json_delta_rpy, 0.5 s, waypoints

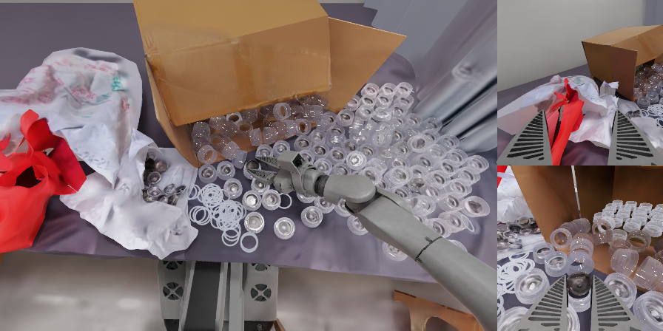R 588 -159 50, 49 70 -53, 82 -57 0, 42. L 270 339 349, 93 2 -37, -9 -96 -28, 118. Camera 264 -147 690, 45 1 -89, 2 -100 -1

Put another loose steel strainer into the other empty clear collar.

{"right": {"position": {"x": -2.0, "y": 0.4, "z": -0.2}, "rotation": {"roll": 0.1, "pitch": 0.1, "yaw": -0.3}, "grip": 0.69}}
